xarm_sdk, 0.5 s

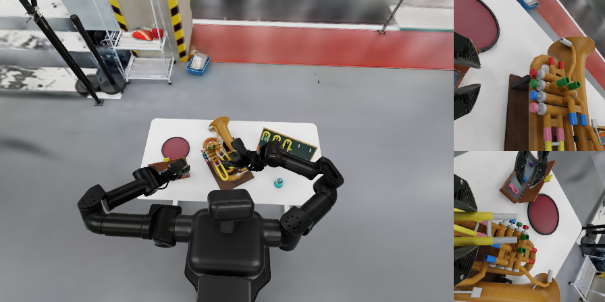R 419 29 252, 38 58 -72, 77 -63 -10, 46. L 429 265 138, 66 -32 -68, -66 -67 -33, 24. Camera -147 -10 1415, 47 3 -88, 5 -100 -1
right.set_servo_cartesian([419.2, 29.0, 252.2, -172.1, -43.4, 45.5])
right.set_gripper_position(403)
left.set_servo_cartesian([428.7, 265.5, 138.2, -153.7, -41.0, -62.7])
left.set_gripper_position(211)

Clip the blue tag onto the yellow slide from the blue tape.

right.set_servo_cartesian([409.8, 32.6, 267.5, -169.8, -58.8, 57.1])
right.set_gripper_position(282)
left.set_servo_cartesian([405.2, 295.5, 135.2, -165.6, -38.8, -35.9])
left.set_gripper_position(207)
